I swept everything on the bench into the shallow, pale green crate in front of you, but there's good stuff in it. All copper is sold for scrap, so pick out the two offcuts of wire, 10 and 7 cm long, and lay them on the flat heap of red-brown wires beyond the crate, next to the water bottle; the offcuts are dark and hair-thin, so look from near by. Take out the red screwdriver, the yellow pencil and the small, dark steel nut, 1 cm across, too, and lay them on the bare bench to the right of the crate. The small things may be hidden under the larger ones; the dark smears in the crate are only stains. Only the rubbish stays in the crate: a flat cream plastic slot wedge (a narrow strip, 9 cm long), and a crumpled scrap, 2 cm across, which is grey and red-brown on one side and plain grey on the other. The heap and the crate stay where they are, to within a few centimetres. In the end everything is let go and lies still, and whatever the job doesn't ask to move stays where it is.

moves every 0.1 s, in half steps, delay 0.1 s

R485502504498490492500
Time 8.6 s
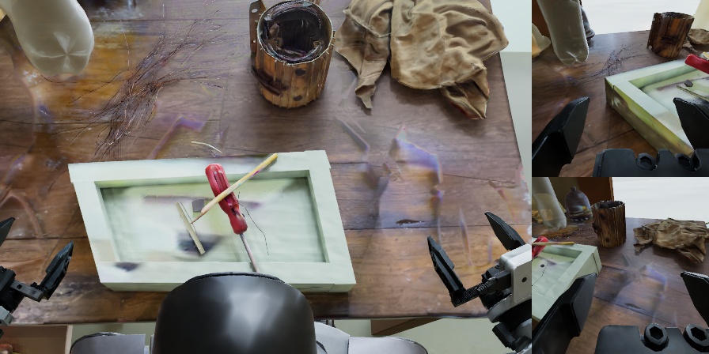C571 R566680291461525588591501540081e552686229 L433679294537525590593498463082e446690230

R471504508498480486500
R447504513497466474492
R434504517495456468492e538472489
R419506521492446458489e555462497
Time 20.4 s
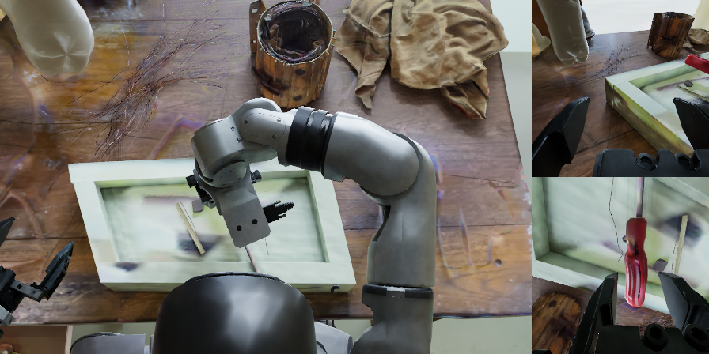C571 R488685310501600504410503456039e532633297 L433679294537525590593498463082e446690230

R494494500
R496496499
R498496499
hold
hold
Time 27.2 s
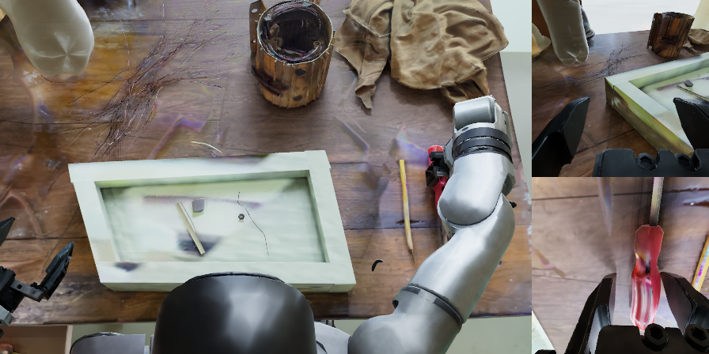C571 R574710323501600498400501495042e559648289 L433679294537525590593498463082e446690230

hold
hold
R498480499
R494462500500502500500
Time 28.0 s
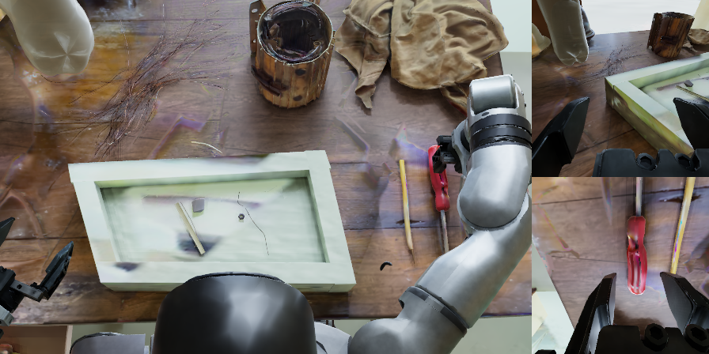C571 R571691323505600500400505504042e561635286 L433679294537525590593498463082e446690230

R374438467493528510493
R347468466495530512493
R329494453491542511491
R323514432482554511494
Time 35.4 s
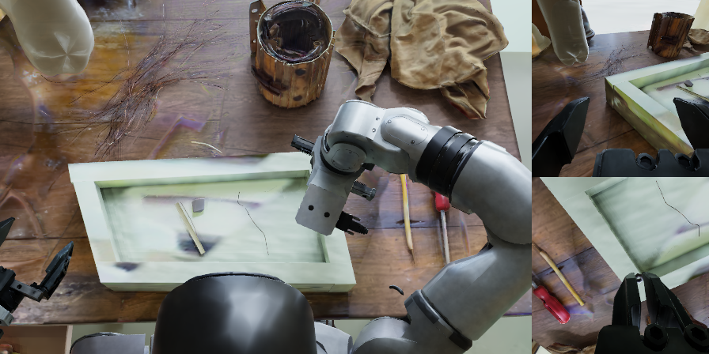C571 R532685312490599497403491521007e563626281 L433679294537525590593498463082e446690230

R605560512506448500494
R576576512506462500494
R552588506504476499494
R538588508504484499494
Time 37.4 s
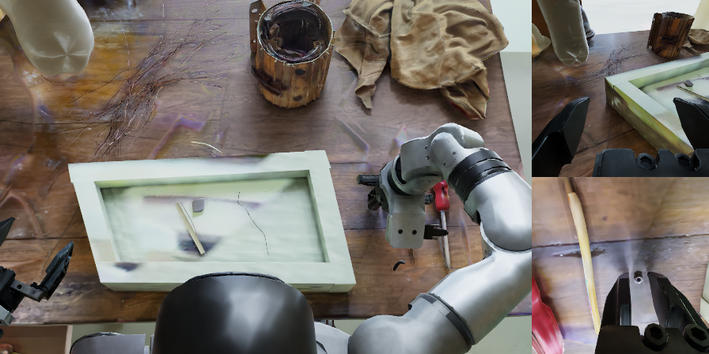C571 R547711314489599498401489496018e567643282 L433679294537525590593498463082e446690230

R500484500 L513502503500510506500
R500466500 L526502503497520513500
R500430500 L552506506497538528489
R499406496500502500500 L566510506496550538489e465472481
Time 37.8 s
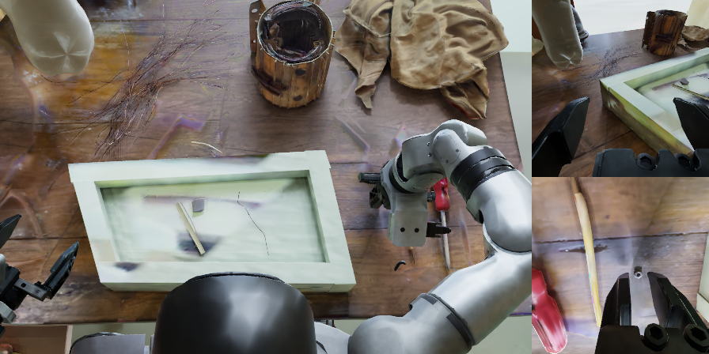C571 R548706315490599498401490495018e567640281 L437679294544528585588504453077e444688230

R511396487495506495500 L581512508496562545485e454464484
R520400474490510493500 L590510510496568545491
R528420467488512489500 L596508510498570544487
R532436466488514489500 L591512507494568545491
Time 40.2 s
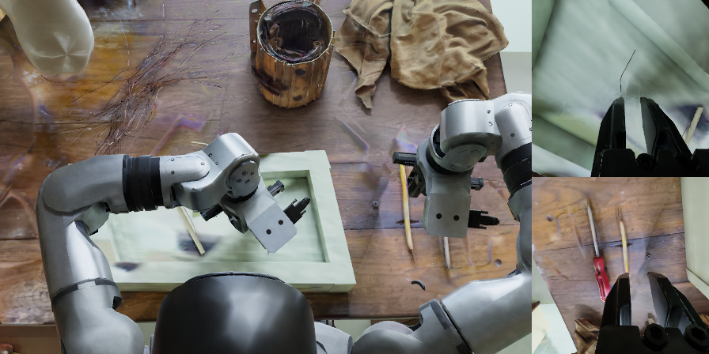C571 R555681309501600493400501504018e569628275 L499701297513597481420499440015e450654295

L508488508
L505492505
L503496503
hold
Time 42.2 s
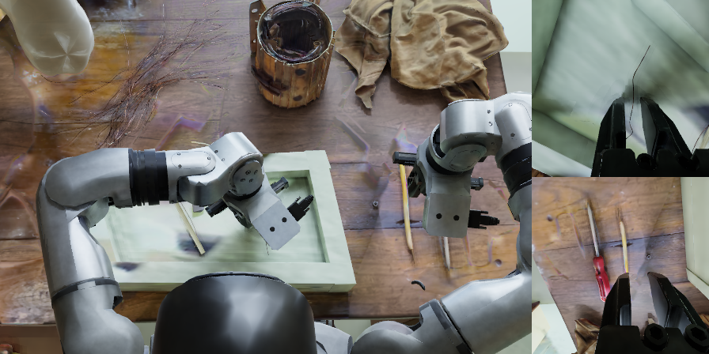C571 R555681309501600493400501504018e569628275 L501703299515597483419502441015e451650296

L500500500500500500500
hold
hold
hold
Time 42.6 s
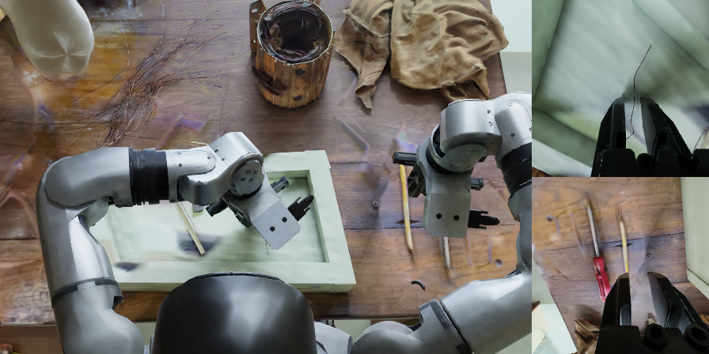C571 R555681309501600493400501504018e569628275 L501703299515597483419502441015e451650296

L498502499498500501485
L498502499498500501485
hold
hold
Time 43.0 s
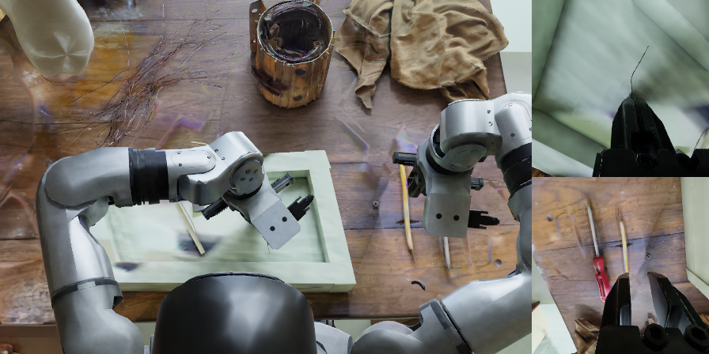C571 R555681309501600493400501504018e569628275 L501703299515597483419502441000e451650296

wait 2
L500494500
L500484500
L498466501
L498450507
L491442511
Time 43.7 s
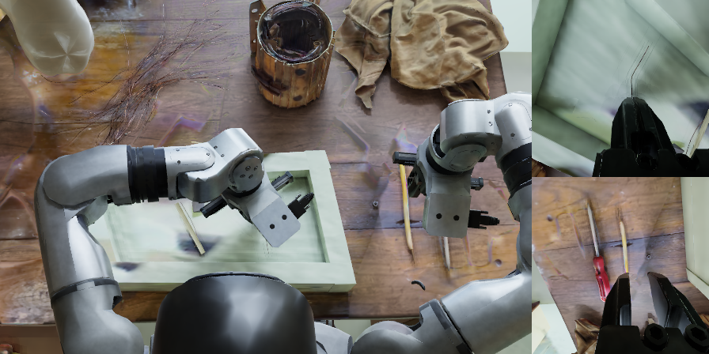C571 R555681309501600493400501504018e569628275 L500699299514597482419501441000e451648296

L487440514
L487452514e490460493
L490464515e494462493
L492484508
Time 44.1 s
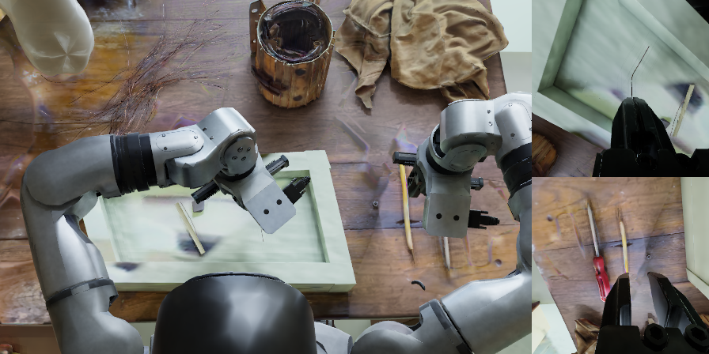C571 R555681309501600493400501504018e569628275 L498690302514597483419501441000e449643295

L497496503
hold
L501498504
L501498504
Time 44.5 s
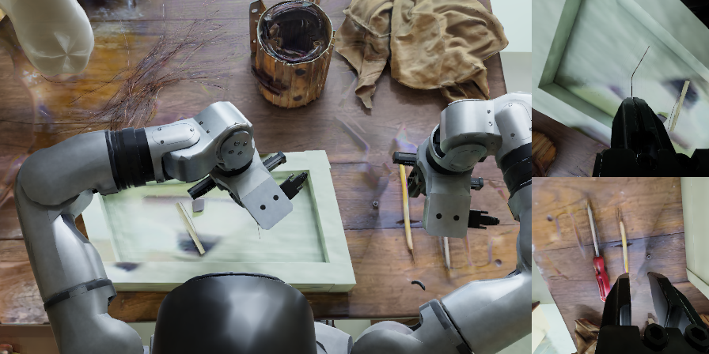C571 R555681309501600493400501504018e569628275 L497690302514597482419501441000e449640295

L501496504
L501498502
L501498502
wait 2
L487498514504488499500
L477498527508478498500
L453498553512458497500
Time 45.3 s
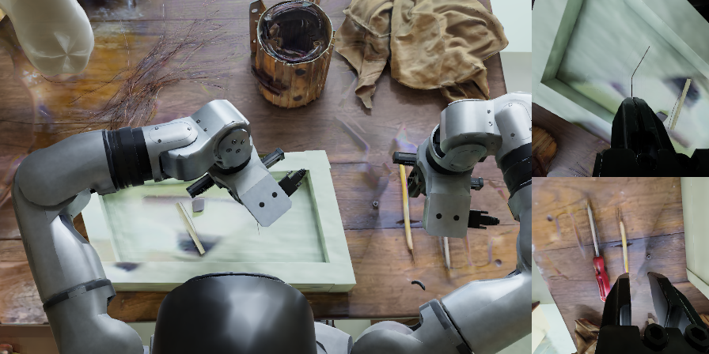C571 R555681309501600493400501504018e569628275 L495689305517598487425504434000e446640293

L440498569515444496500
L425498586519430493500
L420498593521426492500
L415496597521424494500
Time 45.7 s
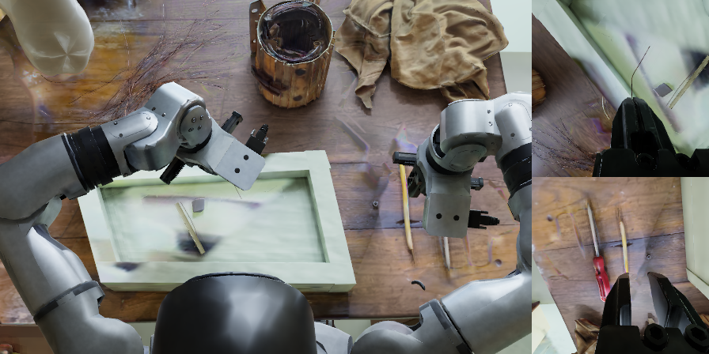C571 R555681309501600493400501504018e569628275 L485689318523597502453513413000e440640290

L416494599521424494500
L412494600523422493500
L410494600523420493500
L409500598521422494500
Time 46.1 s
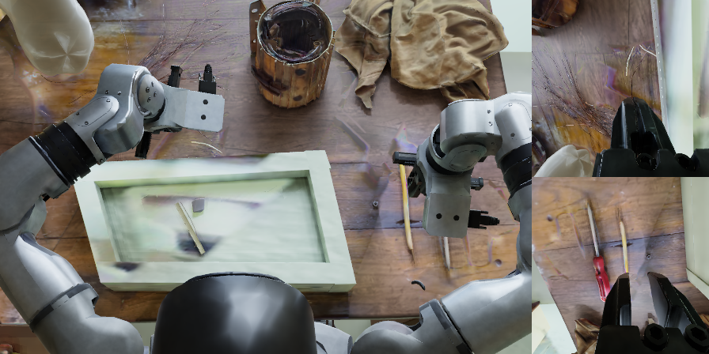C571 R555681309501600493400501504018e569628275 L469688338518594528503528404000e438642289

L413506595521424492500
L425536581517434493500
L433560571515442496500
L450578550512460497500
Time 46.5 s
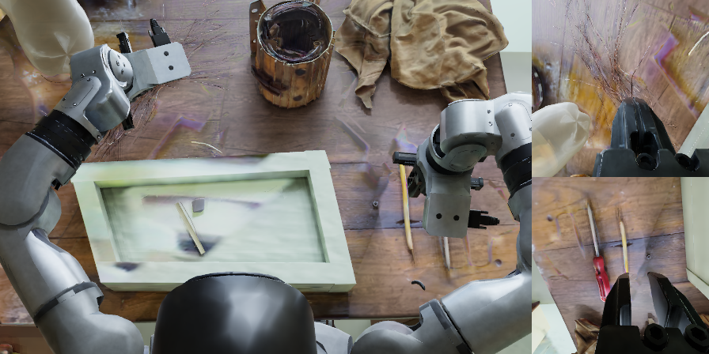C571 R555681309501600493400501504018e569628275 L457696352508591542539536415000e441648291

L460578536510472499500
L476568525508484500500
L486558518506490500500
L491544511
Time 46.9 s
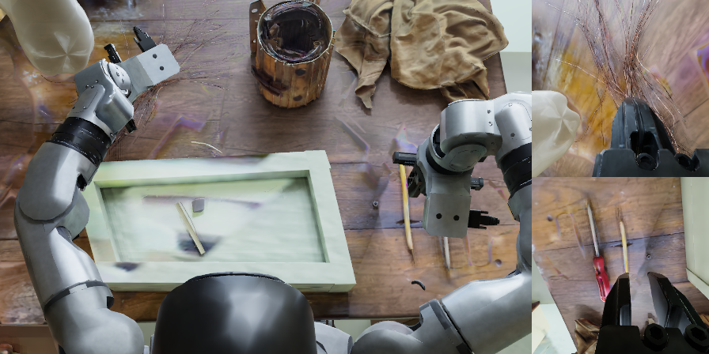C571 R555681309501600493400501504018e569628275 L454707356504589546548538421000e445654293

L493536506
L497520503
L498510501
hold
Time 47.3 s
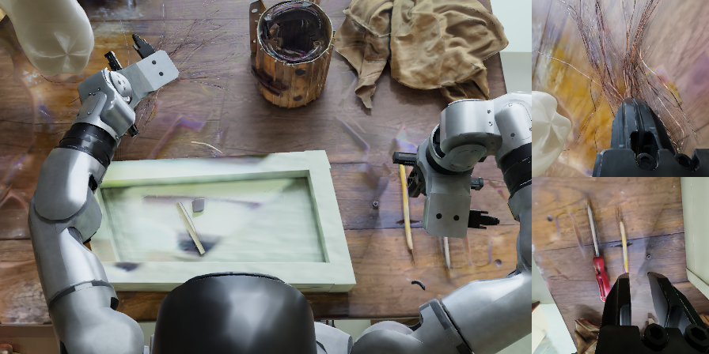C571 R555681309501600493400501504018e569628275 L453711357504588547549539422000e447657293

L499504498
L499504498
L499504498
hold
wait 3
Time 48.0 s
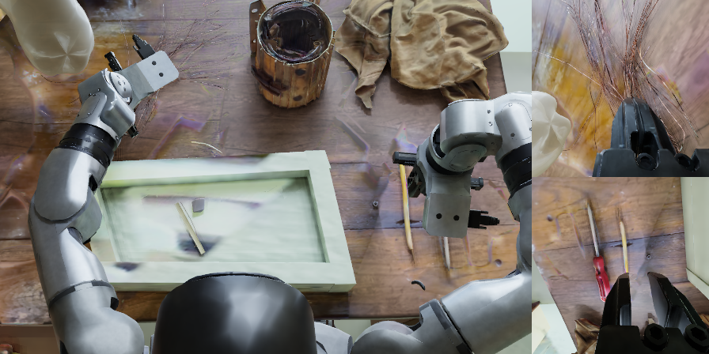C571 R555681309501600493400501504018e569628275 L453711357504589546549539422000e447657293

hold
L500500500498500501516
L500500500500500500516
L500500500500500500511
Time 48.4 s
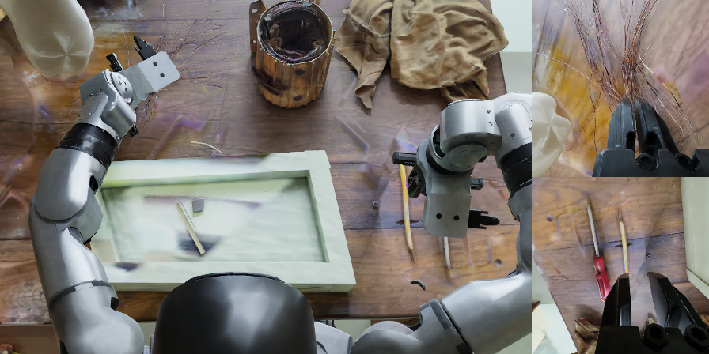C571 R555681309501600493400501504018e569628275 L453712357504589546548538421014e447658293

L499496502
hold
hold
hold
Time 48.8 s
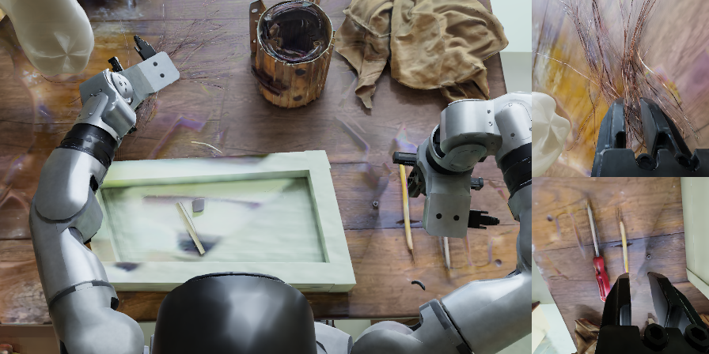C571 R555681309501600493400501504018e569628275 L453712357504589546548539422015e446657293

L503480497498504499500
L504462493498508499500
L508422483496516501500
L513398473494524502500
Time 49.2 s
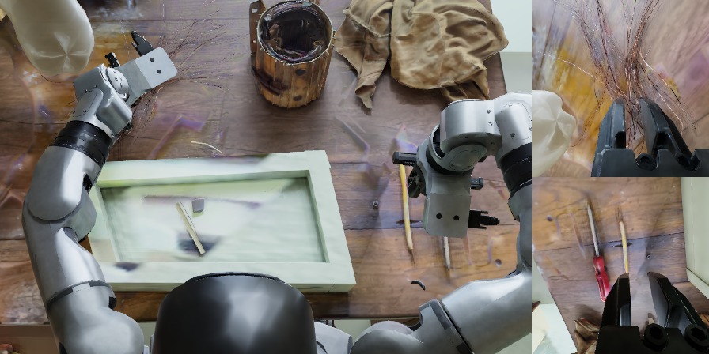C571 R555681309501600493400501504018e569628275 L453702356506589545544538419015e442652291

L530400444488544503500
L543420417483560505500
L554458395479572506500
L564486388478578504500
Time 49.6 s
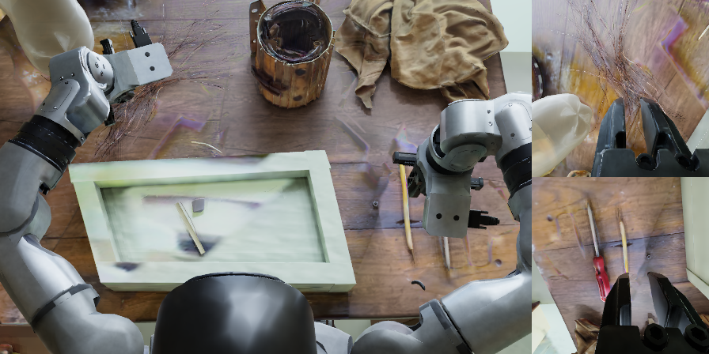C571 R555681309501600493400501504018e569628275 L457689344516592535519532407015e435644287

L565502384478580504500
L563502386478582504500
L562500387480582504500e482506480
L559500386480580502500e487508485
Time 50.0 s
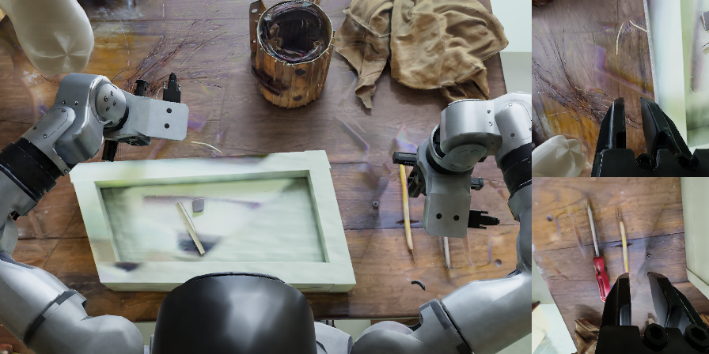C571 R555681309501600493400501504018e569628275 L468690320525596508467516407015e430642281

L558496388482578501500
L556496391482578501500
L552508392482574501500
L550518397482570501500
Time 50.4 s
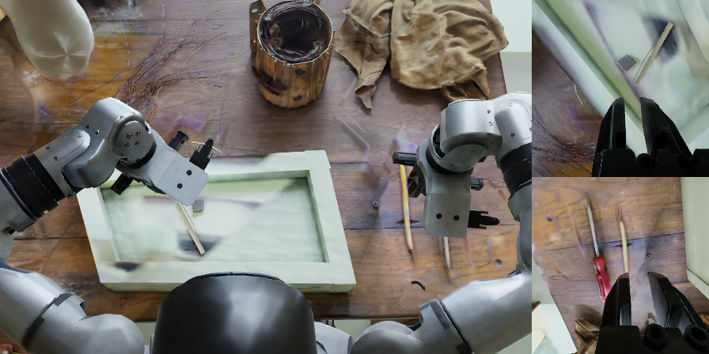C571 R555681309501600493400501504018e569628275 L475690302522597488430507429015e429643281

L541536411484558501500
L531552427484546501500
L519550451490530501500
L514540467494520500500
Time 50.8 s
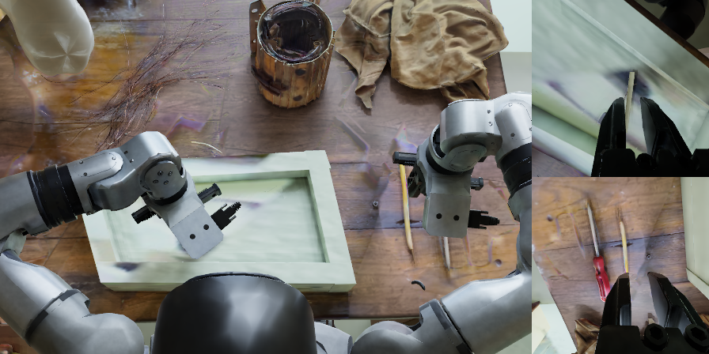C571 R555681309501600493400501504018e569628275 L480696291517595475414502448015e431645284

L507522481498510499500
L505510488e503496503
L504502493e502494501
L502502493
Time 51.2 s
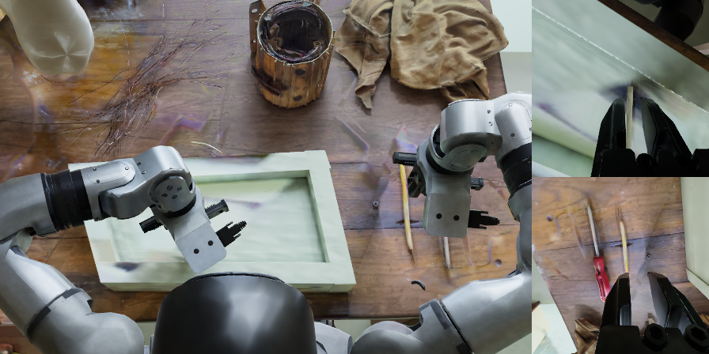C571 R555681309501600493400501504018e569628275 L480699290515596476412502452015e432646285

L502502491494500500500
L504502491
L503500495
L501500496
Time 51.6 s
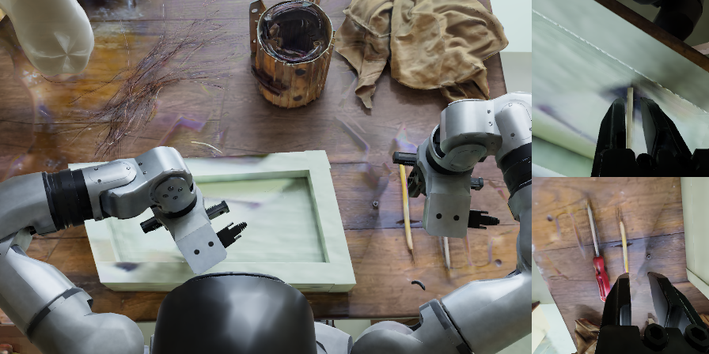C571 R555681309501600493400501504018e569628275 L481699289516595474412502453015e432646285

hold
hold
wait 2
L502508501
L502516501
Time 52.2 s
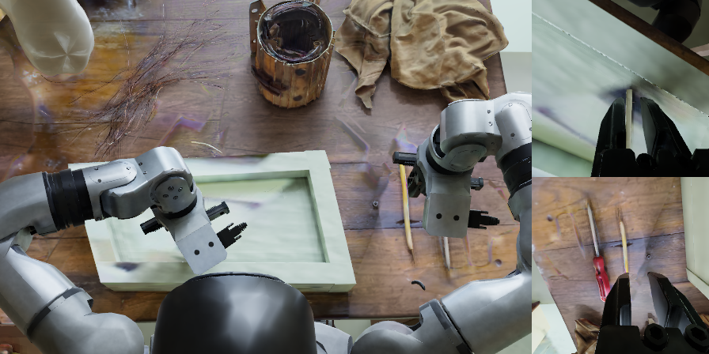C571 R555681309501600493400501504018e569628275 L481699288516595472412501453015e432647285

L501520502
L499520504
L499516504
L499512504
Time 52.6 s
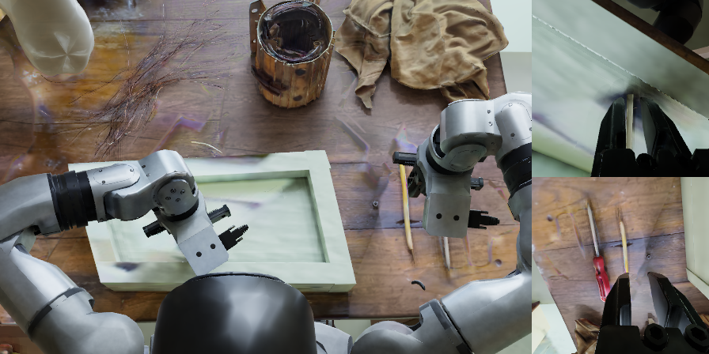C571 R555681309501600493400501504018e569628275 L481702288516595472412501452015e433648285

L499506504504500499485
L499504502504500499485
L499502502502500499495
hold
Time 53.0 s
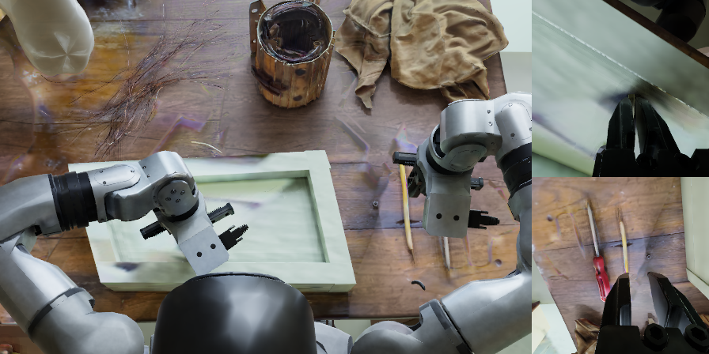C571 R555681309501600493400501504018e569628275 L481703288517595473412502452005e433648285

hold
L498498501
L498494501
L496488501
L496484501e500480500
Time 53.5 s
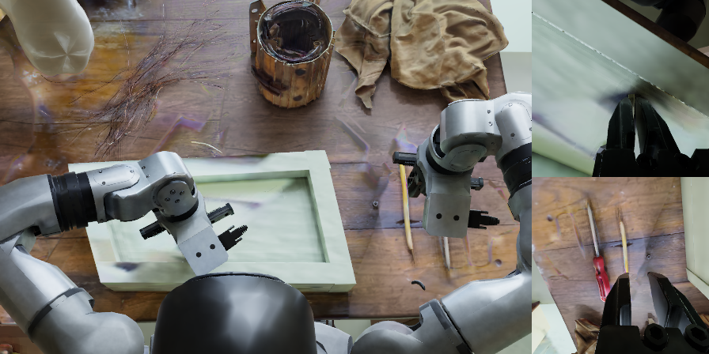C571 R555681309501600493400501504018e569628275 L481702288517595473412502452005e433648285

L499486502e500480500
L501494498
L501500496
hold
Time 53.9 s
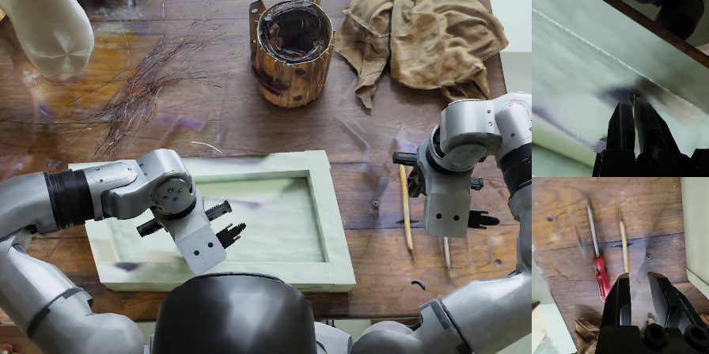C571 R555681309501600493400501504018e569628275 L480701289516595474412501452005e432646285

L502496499
L502496499
hold
hold
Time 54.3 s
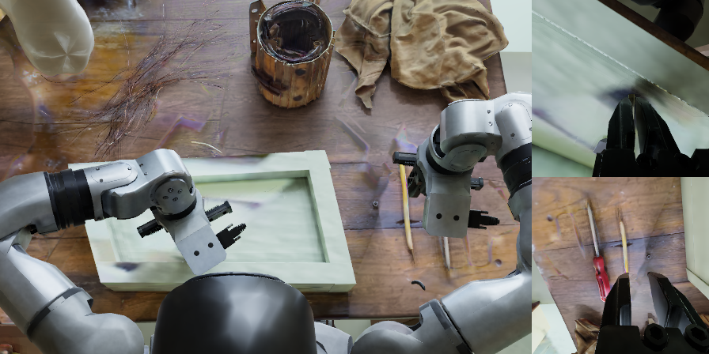C571 R555681309501600493400501504018e569628275 L480701289516595473412502452005e432646285

hold
hold
L491502498500504500496
L481502499500508500496
L479508500501508502496
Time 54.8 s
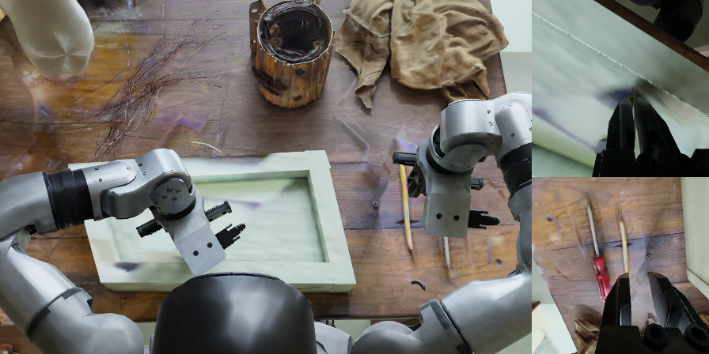C571 R555681309501600493400501504018e569628275 L480700288517595473412502453005e432646284

L481514499
L487514499
L491512498
L496508499500500500514
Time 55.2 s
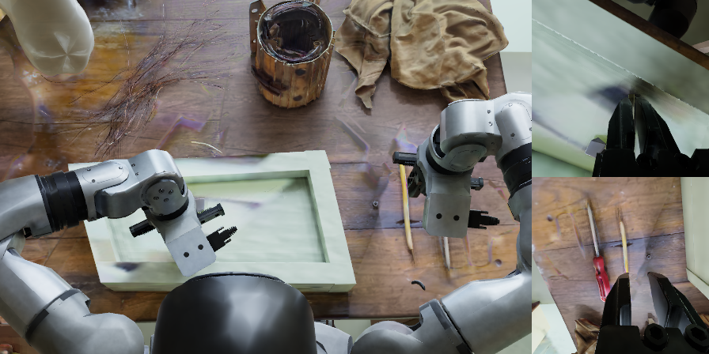C571 R555681309501600493400501504018e569628275 L477702288515595472411501455005e431646283

L498506499502500499509
L498504501502500499505
L496504501
L498504499
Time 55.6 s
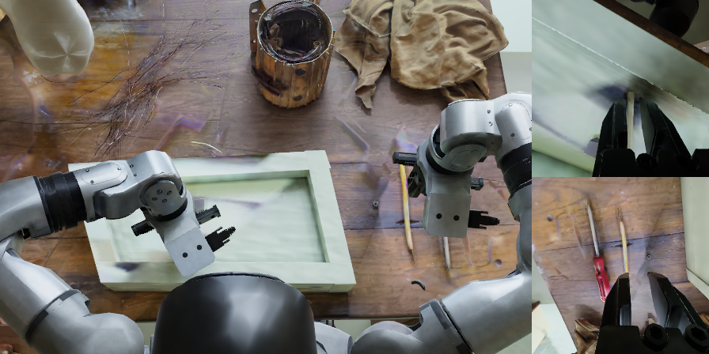C571 R555681309501600493400501504018e569628275 L477702288516595473411502455013e431646283

L498504499
hold
hold
hold
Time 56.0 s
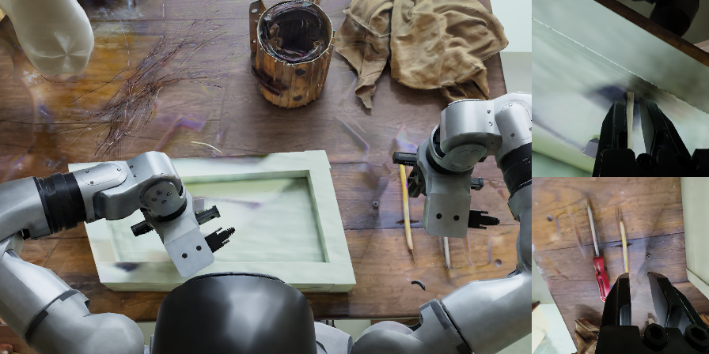C571 R555681309501600493400501504018e569628275 L477702288516595473411502455013e430646283

hold
L499486502
L500470506
L502470530503502503500
L508478552505504503500
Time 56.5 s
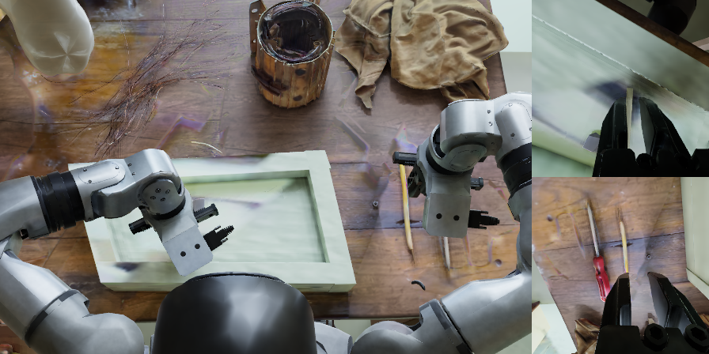C571 R555681309501600493400501504018e569628275 L477700291514596474410501456013e432645284

L507492554507504502500
L505496546506502500500
L502496529506502500500
L503494518
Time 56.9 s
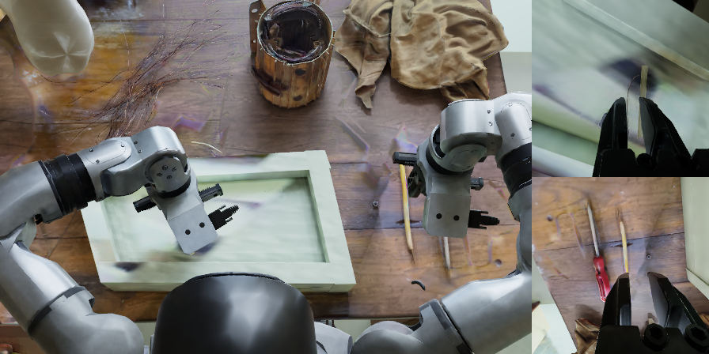C571 R555681309501600493400501504018e569628275 L477700297513596475410501457013e434645286

L503492510
L504492507
L505492505
L505492505
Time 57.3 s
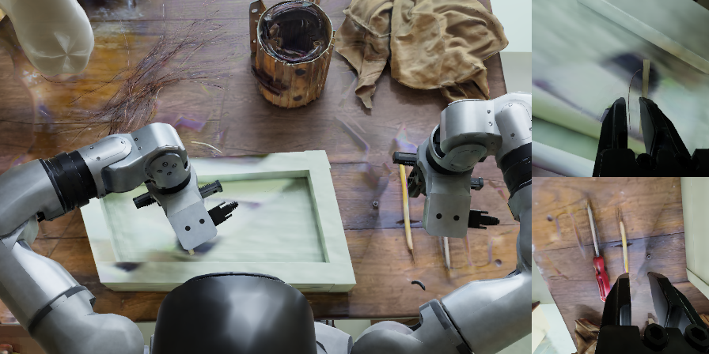C571 R555681309501600493400501504018e569628275 L477699298512596476410501457013e434645286

L503494503
L502498501
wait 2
L499508502
L499518502
L498524501
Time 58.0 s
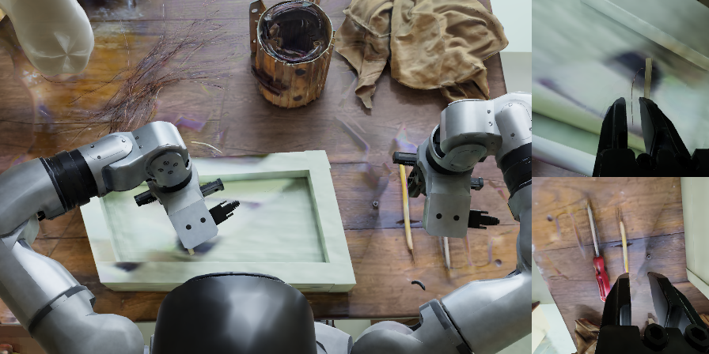C571 R555681309501600493400501504018e569628275 L478700298513597477409502458013e434646287

L498524499
L498518499
L498514499
L497510497498500501487e502492501
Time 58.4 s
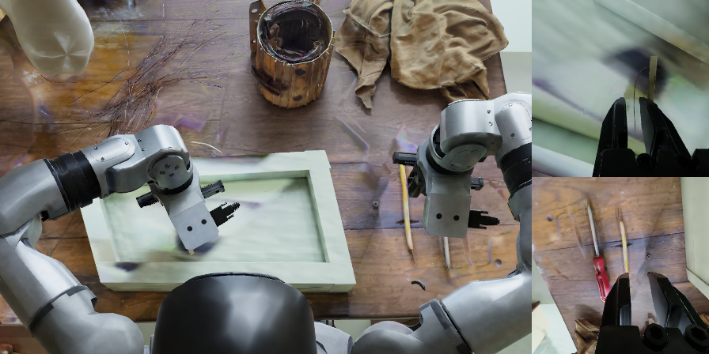C571 R555681309501600493400501504018e569628275 L478703299513597478409502458008e435646287

L497508497498500501487e502492501
L496506495
L498506494
L498506494
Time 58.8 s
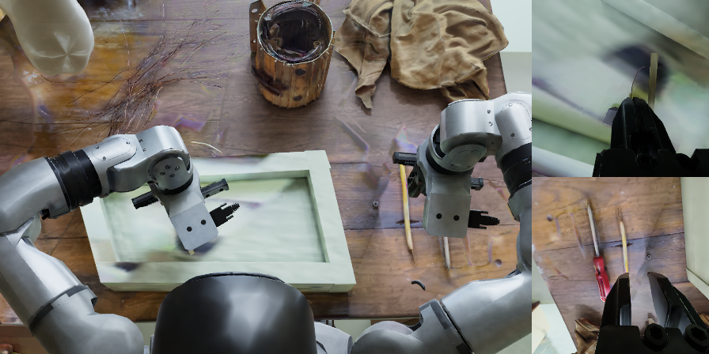C571 R555681309501600493400501504018e569628275 L477703299512597478409502459000e435645287

L498504494
L498488494
L499474496
L497448505
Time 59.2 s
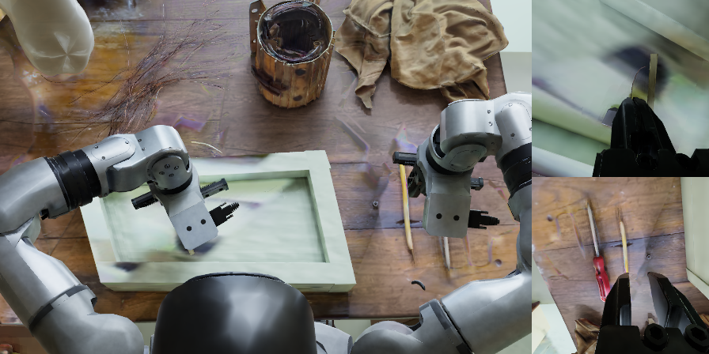C571 R555681309501600493400501504018e569628275 L477700298512597477409501458000e435644287

L496430516
L495436518
L495450520
L497472513e504478499
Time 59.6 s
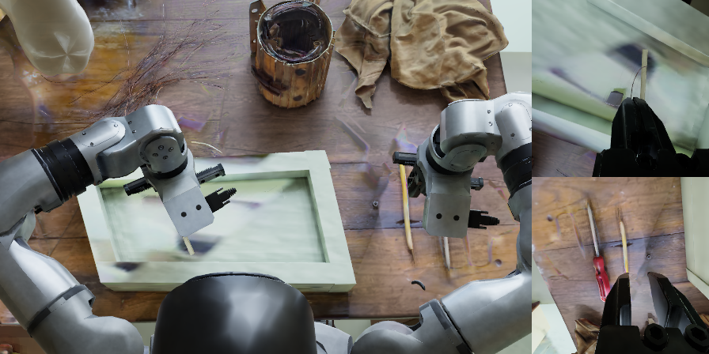C571 R555681309501600493400501504018e569628275 L476692301512597477409501458000e435640287

L500484508e504482499
hold
hold
hold
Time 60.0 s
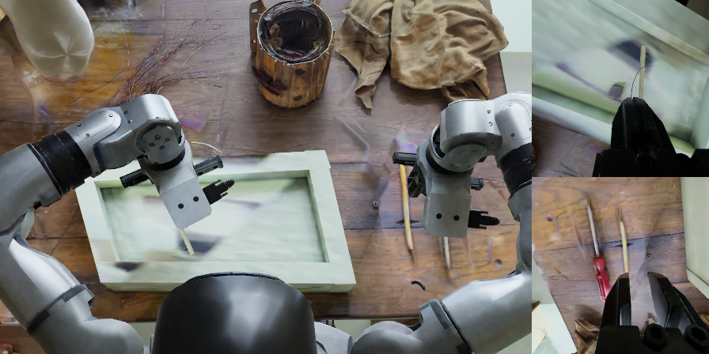C571 R555681309501600493400501504018e569628275 L476690302512597477409501458000e435639287

hold
hold
hold
hold
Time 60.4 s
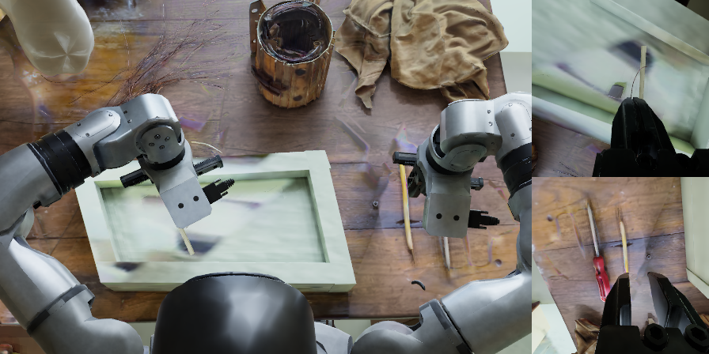C571 R555681309501600493400501504018e569628275 L476690302512597477409501458000e435638286

hold
L494490510504490499500
L491480519506480498500
L478478541509458495500
L473478558513442494500
L465486574517430493500
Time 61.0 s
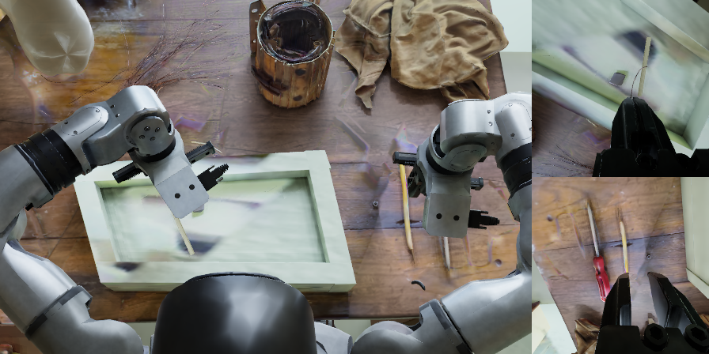C571 R555681309501600493400501504018e569628275 L473687308518597485420505441000e434637285

L463492581519426493500
L458498587519422493500
L454502588519420493500
L452504586517420493500
